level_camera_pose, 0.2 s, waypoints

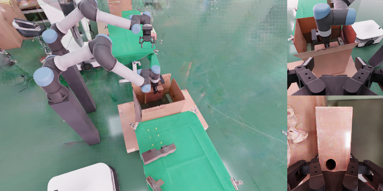R 101 1096 868, 0 100 0, 27 0 -96, 43. L 33 784 1128, 2 65 -76, -100 0 -4, 85. Camera 1187, 0 80 59, 100 0 0
R525774467500600500527500404043 L508696532502565424400500496085

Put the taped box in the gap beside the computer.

R526775466500600500527500404004 L508696532503564424400500496085
